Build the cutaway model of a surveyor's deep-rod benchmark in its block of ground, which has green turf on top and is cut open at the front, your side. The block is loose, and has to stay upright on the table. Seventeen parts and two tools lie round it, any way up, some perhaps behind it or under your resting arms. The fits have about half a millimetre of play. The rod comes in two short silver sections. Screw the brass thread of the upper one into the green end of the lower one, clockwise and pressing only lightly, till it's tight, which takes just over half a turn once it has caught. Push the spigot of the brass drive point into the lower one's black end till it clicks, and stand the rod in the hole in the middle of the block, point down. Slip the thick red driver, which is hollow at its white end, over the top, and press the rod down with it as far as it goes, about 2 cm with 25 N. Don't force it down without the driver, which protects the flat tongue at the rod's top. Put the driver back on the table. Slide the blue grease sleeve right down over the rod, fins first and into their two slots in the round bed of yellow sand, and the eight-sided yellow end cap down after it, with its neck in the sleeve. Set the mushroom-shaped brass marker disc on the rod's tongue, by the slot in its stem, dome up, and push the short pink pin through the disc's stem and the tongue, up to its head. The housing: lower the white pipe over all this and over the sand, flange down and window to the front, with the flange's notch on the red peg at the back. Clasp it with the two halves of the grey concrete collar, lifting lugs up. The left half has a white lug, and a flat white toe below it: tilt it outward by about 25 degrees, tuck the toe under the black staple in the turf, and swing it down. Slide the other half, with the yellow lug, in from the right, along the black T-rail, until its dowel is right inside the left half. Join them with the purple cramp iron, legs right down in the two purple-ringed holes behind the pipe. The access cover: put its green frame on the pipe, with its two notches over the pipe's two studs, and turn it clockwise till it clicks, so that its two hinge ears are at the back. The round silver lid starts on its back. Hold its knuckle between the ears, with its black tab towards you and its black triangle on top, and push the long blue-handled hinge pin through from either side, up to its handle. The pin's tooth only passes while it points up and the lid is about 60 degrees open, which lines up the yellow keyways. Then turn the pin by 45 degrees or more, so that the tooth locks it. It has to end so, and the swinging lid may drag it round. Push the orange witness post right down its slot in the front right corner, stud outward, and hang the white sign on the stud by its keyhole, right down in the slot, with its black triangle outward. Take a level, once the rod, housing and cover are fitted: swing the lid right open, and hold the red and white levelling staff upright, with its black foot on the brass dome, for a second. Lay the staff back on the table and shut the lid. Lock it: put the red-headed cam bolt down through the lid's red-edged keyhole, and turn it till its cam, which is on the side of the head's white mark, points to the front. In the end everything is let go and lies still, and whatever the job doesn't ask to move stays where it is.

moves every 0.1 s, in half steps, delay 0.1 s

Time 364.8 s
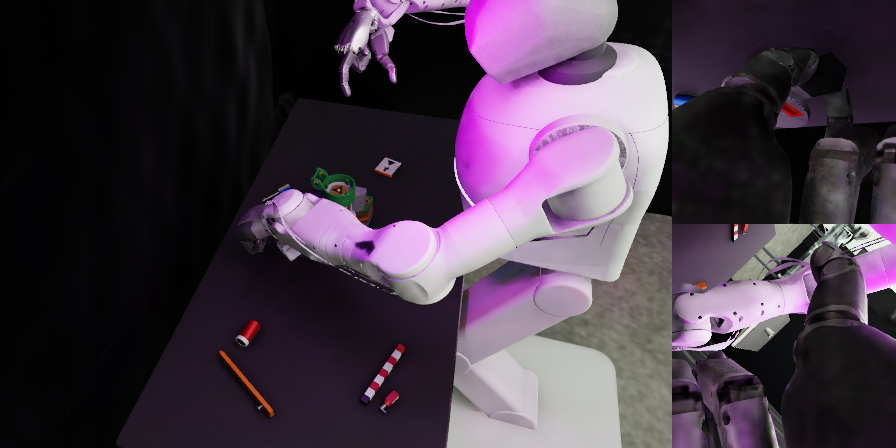C546 R518658505527574439596487526090e599637577 L454741465501598520400499508015e531671389

R501496503
hold
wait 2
L490470522511500500490e495496507
L464390576539498498490e488484521
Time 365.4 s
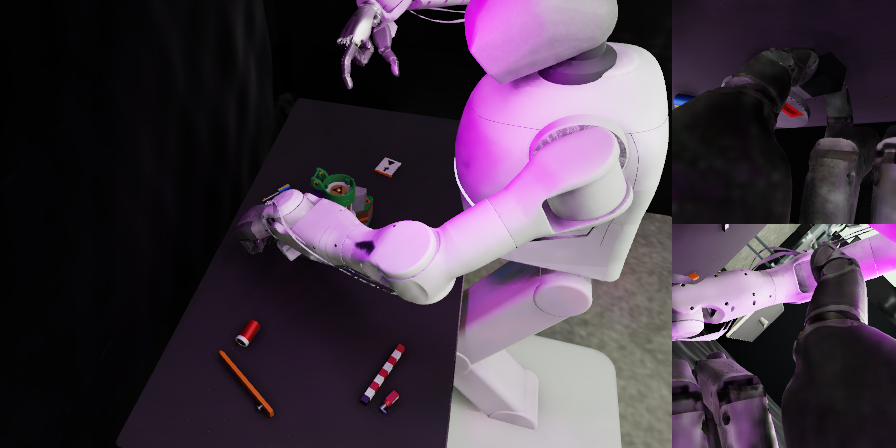C546 R518656506527573437596488526090e601637578 L453740466501598522400499507015e530670390

L441286632574498498490e478470536
L438206645596500500490e475460544
L467318582557500502490e486474527
L476318557554504504490e488474525
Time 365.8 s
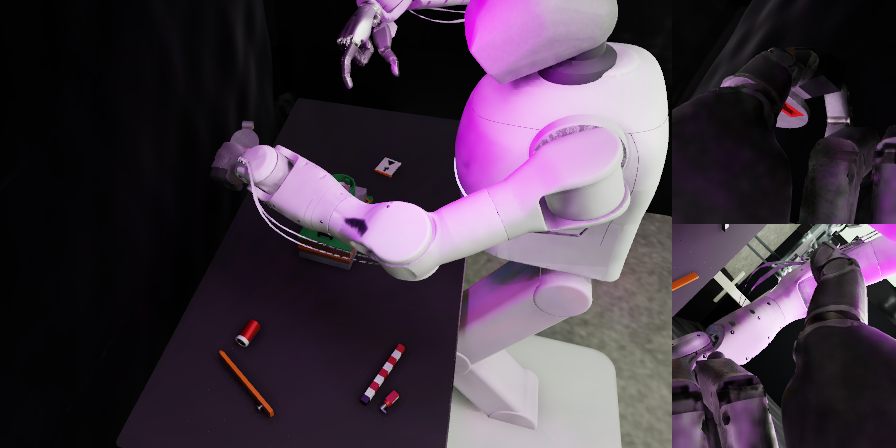C546 R518656506526573437596488526090e601637578 L443697489502575566400497505015e526664396

L478262558572506502490e486468531
L485302539556504504490e489472524
L496430511521502502490e496490509
L501488503
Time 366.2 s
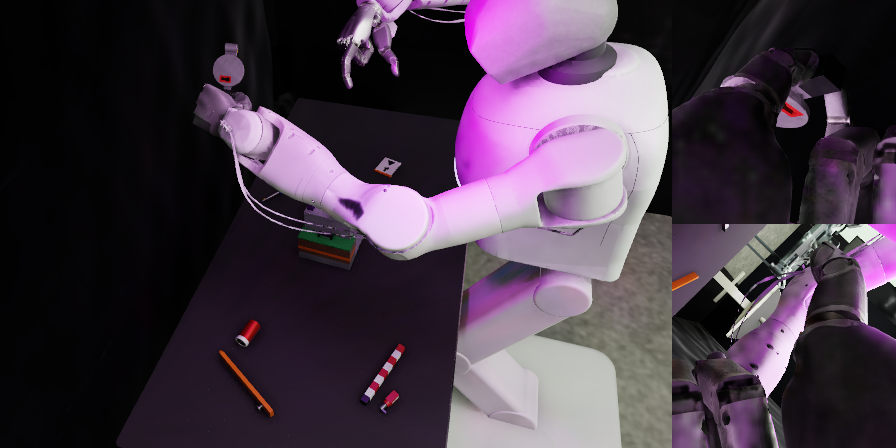C546 R518656506526573437596488526090e601637578 L439660498503544590400494506015e524660401

hold
hold
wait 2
L515512501501506496490e504508495
L556538504507522488490e511530483
